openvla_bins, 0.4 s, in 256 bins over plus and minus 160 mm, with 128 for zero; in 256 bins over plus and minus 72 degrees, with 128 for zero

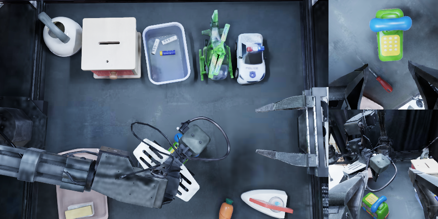R 173 38 427, -100 -2 4, 2 -99 12, 64. L 11 131 598, 11 2 99, 75 66 -10, 64. Camera 749, -4 -11 -99

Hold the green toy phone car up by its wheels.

128 128 128 128 128 128 255 132 130 153 128 129 128 255
